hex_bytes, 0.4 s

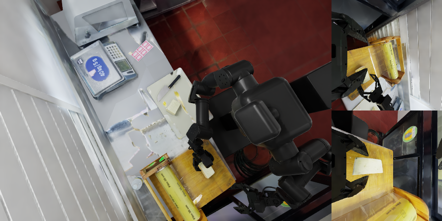R 265 1368 -149, 38 72 -58, -84 0 -54, 77. L 351 1201 -298, -78 60 -16, -22 -3 98, 95. Camera 1454, 0 99 16, 100 0 0

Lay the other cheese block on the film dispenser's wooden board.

6437523C26BA7F49451D3800800800800800800000
